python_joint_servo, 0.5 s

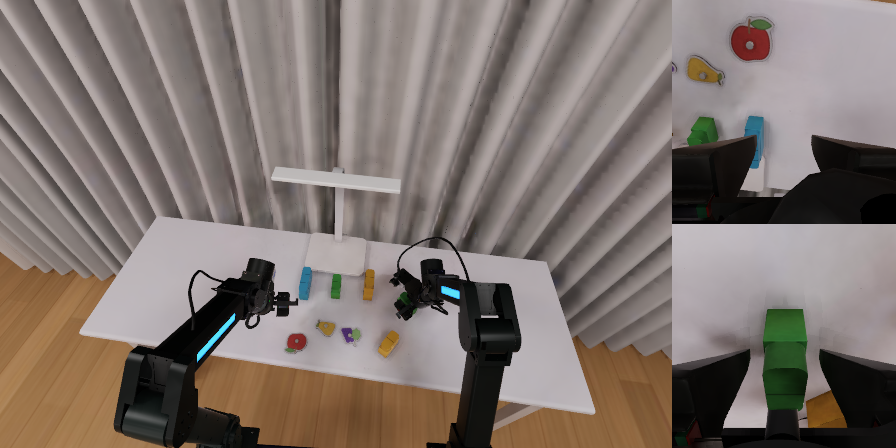R joints 3 124 69 -19 -11 -35, 421 -188 28, 26 22 -94, -65 76 0, 58. L joints -8 84 51 -35 -1 -10, 317 211 159, 37 -5 -93, -4 100 -7, 48. Camera -80 12 983, 65 4 -76, 7 -100 1
right.servo_j([0.047, 2.157, 1.204, -0.336, -0.190, -0.619])
right.gripper.move(0.058)
left.servo_j([-0.145, 1.463, 0.886, -0.605, -0.013, -0.180])
left.gripper.move(0.048)

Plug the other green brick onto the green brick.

right.servo_j([0.047, 2.150, 1.207, -0.343, -0.190, -0.619])
right.gripper.move(0.000)
